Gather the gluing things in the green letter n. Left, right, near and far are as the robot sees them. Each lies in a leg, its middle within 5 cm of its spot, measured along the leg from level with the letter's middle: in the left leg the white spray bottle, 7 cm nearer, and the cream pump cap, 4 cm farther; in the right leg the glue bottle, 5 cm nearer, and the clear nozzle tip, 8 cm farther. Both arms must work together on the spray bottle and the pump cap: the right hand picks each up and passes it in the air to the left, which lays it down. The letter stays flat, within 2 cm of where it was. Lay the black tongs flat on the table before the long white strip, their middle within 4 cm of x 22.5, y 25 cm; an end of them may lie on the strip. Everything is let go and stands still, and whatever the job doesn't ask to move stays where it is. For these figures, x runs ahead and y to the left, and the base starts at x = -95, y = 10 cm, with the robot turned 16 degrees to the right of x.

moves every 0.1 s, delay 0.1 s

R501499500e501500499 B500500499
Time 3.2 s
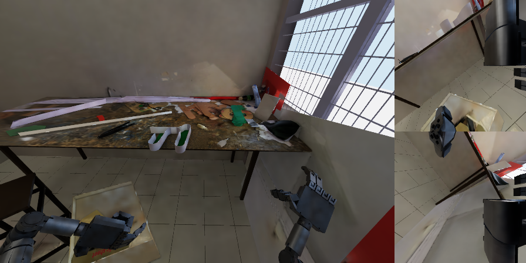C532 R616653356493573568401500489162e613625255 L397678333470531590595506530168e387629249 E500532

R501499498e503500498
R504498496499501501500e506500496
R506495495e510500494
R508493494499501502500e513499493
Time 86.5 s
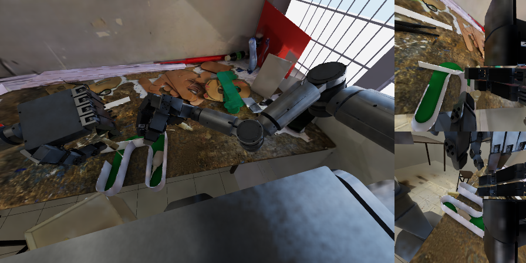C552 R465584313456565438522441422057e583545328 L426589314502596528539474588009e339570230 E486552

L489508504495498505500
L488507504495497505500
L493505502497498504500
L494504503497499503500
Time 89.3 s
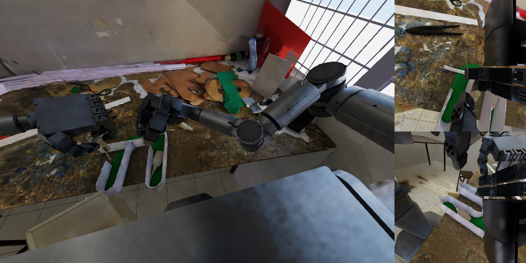C552 R465584313456565438522441422057e583545328 L412600320478598503532504595009e342572238 E486552

L498501501499500501500e503507503
hold
hold
hold
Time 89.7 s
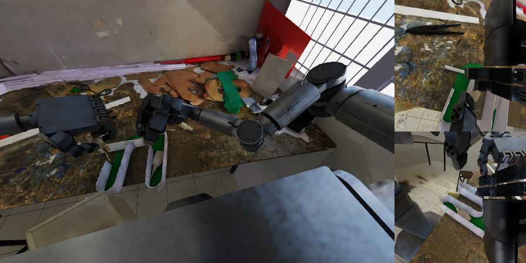C552 R465584313456565438522441422057e583545328 L412601320477597502532505595009e343573240 E486552

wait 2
L499500502e501500501
L495500506e503502505
L490500509500502502500e506504510
L487500512499503502500e510505515
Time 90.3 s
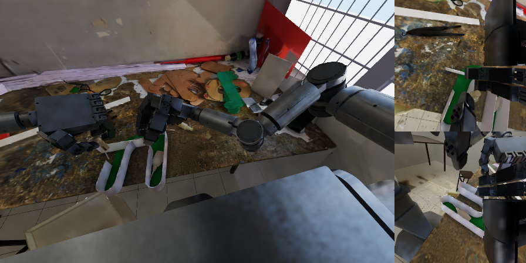C552 R465584313456565438522441422057e583545328 L409601322475597502533506594009e345574242 E486552

L487501513499504501500e513506518
L490501511499507499500e515507520
L493502506499509498500e518506522
L499502503499511496500e519506522
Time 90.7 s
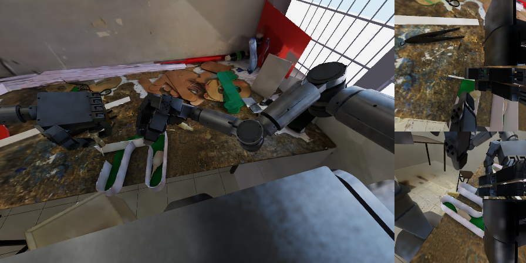C552 R465584313456565438522441422057e583545328 L404602326475597504542507590009e351577250 E486552

L504501499500513494500e521504522
L508502494500514492500e521504520
L513501492501515491500e520503518
L515500491501514491500e519502516
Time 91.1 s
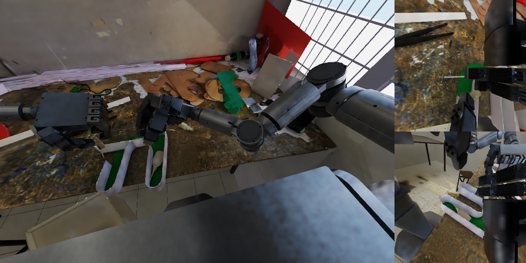C552 R465584313456565438522441422057e583545328 L407604324487599508562502579009e359578258 E486552

L514499490501512491500e515502512
L513498492502509492500e511502508
L508498495501505496500e506502504
L502499499e502501501
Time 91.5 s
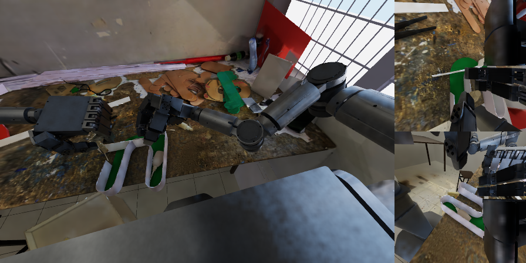C552 R465584313456565438522441422057e583545328 L412603321498599512572493569009e365579263 E486552

hold
hold
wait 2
L501510501e501503499
L501532502e503508498
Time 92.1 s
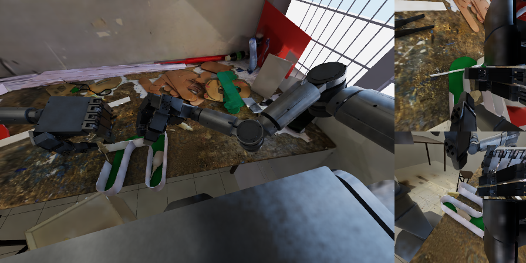C552 R465584313456565438522441422057e583545328 L412604321499599513572492569009e365580263 E486552

L501548500e505510498
L501540497e504509498
L501517498e501504499
L501503499
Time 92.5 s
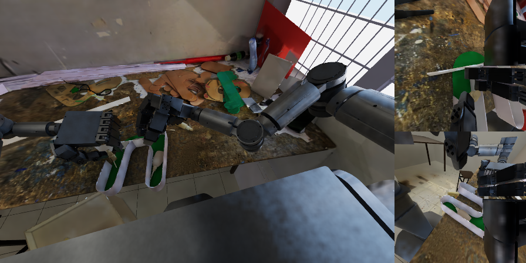C552 R465584313456565438522441422057e583545328 L412620321498599511572493569009e367582263 E486552

hold
hold
hold
hold
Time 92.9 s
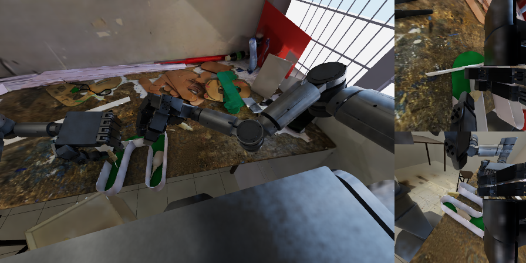C552 R465584313456565438522441422057e583545328 L413620321499599512572493569009e367582263 E486552

L500500500500500500540
L500499500500500500540
L500499500500500500514
hold
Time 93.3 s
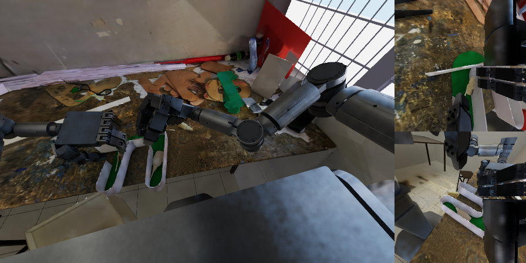C552 R465584313456565438522441422057e583545328 L413619321499599512572493569051e367582263 E486552

hold
hold
hold
L500494501
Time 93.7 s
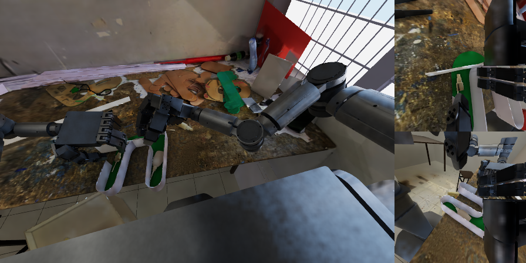C552 R465584313456565438522441422057e583545328 L413619321499599512572493569052e367582263 E486552

L500488501
L500486501
L500486500
L501486501
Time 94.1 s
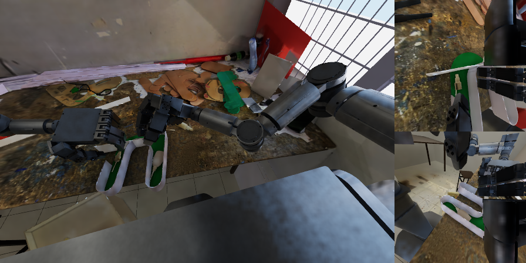C552 R465584313456565438522441422057e583545328 L413615321499599511572493569052e366581263 E486552

L500487501
L500487500501500499506
L500486501501500499506
L500486501
